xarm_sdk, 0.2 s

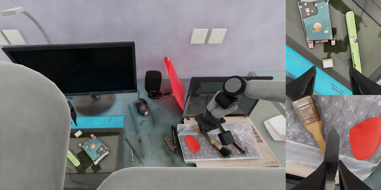R 387 -203 78, 1 -1 -100, -35 94 -1, 17. L 368 360 133, -20 -17 -96, -65 76 0, 50. Base. Camera 66 61 630, 70 0 -72, 0 -100 0
right.set_servo_cartesian([387.3, -203.4, 77.9, -179.5, 0.4, -159.6])
right.set_gripper_position(162)
left.set_servo_cartesian([368.3, 360.2, 132.9, -179.9, -15.4, -139.7])
left.set_gripper_position(470)
base.move(0.0, 0.0, 0.0)

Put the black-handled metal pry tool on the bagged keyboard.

right.set_servo_cartesian([383.0, -232.8, 78.6, -179.6, 0.2, -159.3])
right.set_gripper_position(0)
left.set_servo_cartesian([368.4, 360.2, 132.9, -179.8, -15.5, -139.8])
left.set_gripper_position(485)
